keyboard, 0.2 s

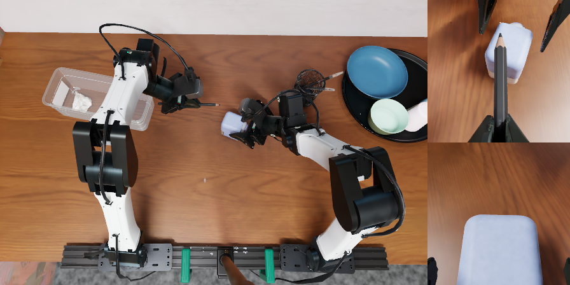R 83 820 348, -77 55 32, 38 -1 93, 85. L -44 750 375, 74 67 -5, -6 -1 -100, 7. Camera 895, 1 94 33, 100 -1 0

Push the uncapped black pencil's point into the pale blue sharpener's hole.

R> a5 f4 w2 L> x7
